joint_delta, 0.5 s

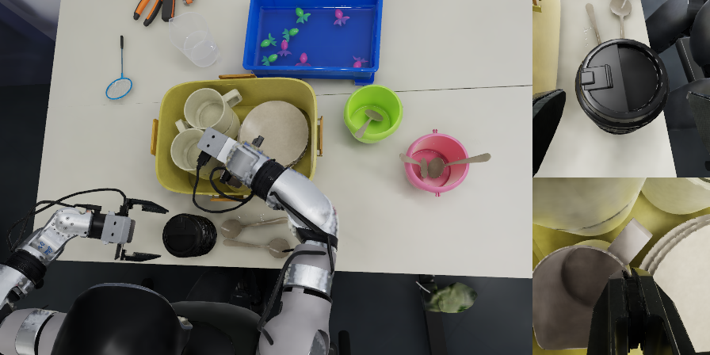R joints -82 -22 69 26 61 61 9, 322 12 68, 18 32 -93, 88 -47 1, 6. L joints -19 94 -44 -11 -42 -25 -57, 159 158 136, -10 -77 -62, -99 12 1, 83. Camera 149 -200 874, 16 18 -97, 1 -98 -18

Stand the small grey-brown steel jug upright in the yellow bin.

R502510511507491491505513 L500500500500500500500501
